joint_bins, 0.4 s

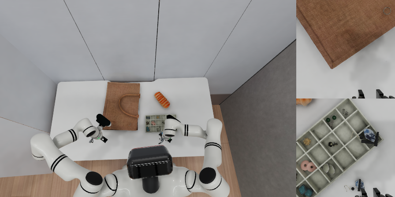R joints 56 96 -147 -96 59 80 121, 233 -109 67, 0 0 -100, -62 -79 0, 16. L joints -43 -56 154 105 -77 -56 -15, 244 298 107, 0 0 -100, -63 -78 0, 27. Camera 68 11 1303, 35 -1 -94, -4 -100 0

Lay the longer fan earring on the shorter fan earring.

124 147 134 126 114 143 194 70 128 128 128 128 128 128 128 114
